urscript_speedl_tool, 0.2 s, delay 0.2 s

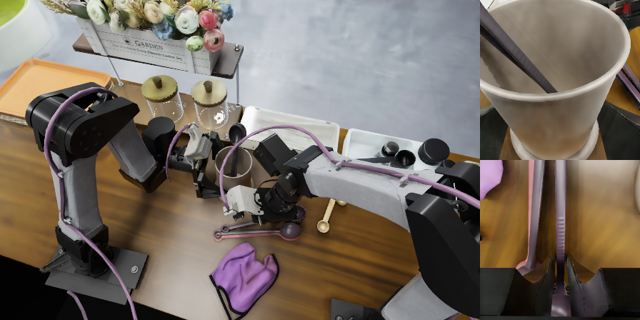R 80 677 244, -35 93 -9, -19 2 98, 13. L -17 642 339, 97 6 -22, -22 1 -98, 84. Camera 694, 0 85 52, 100 0 0

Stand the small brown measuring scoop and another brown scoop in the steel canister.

speedl(in_tool([0.009, 0.006, -0.011, -0.02, 0.02, 0.00]), a=5) # right
rq_move(255) # right
speedl(in_tool([0.000, 0.000, 0.000, 0.00, 0.00, 0.00]), a=5) # left
rq_move(60) # left
